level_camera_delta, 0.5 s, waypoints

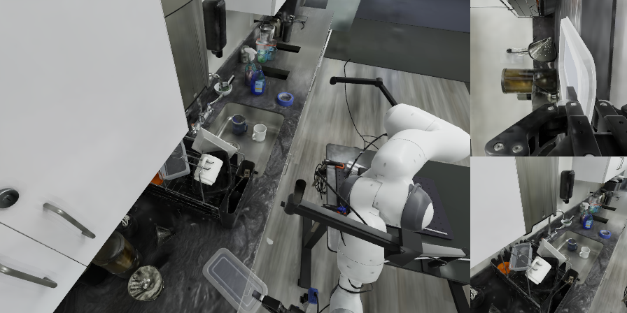R 74 917 125, -86 2 50, 2 100 -1, 12. Camera 1067, 0 77 63, 100 0 0

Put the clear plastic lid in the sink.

R529419524495479478488
